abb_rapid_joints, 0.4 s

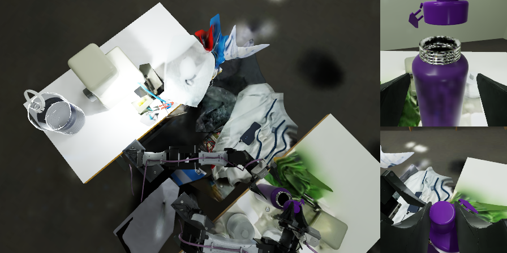R joints -54 82 76 -8 -73 -11, 336 -381 345, 94 32 -8, 32 -95 -5, 29. L joints -43 130 87 69 47 -21, 336 -311 242, -6 -95 29, -100 7 2, 87. Camera 153 -1 1256, 12 12 -99, 72 -69 0
T_ROB_R: MoveAbsJ [-54.1,82.0,75.9,-8.1,-72.6,-10.6], vmax, fine, tool0;
T_ROB_R: g_MoveTo 28.7;
T_ROB_L: MoveAbsJ [-43.1,130.4,87.2,68.8,47.2,-20.6], vmax, fine, tool0;
T_ROB_L: g_MoveTo 87.0;

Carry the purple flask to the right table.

T_ROB_R: MoveAbsJ [-52.4,82.3,74.6,-7.4,-74.4,-12.8], vmax, fine, tool0;
T_ROB_R: g_MoveTo 0.0;
T_ROB_L: MoveAbsJ [-43.0,128.8,86.9,68.8,46.6,-20.9], vmax, fine, tool0;
